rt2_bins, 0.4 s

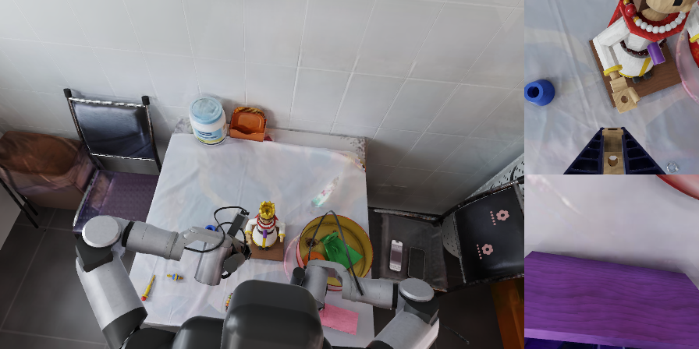R 197 -158 18, -8 0 -100, 3 -100 -1, 19. L 353 89 197, 45 -14 -88, -31 -95 0, 17. Camera 28 0 1264, 49 3 -87, 11 -99 2

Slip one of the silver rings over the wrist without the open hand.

0 131 128 157 128 128 128 217 128 128 128 128 128 128 255
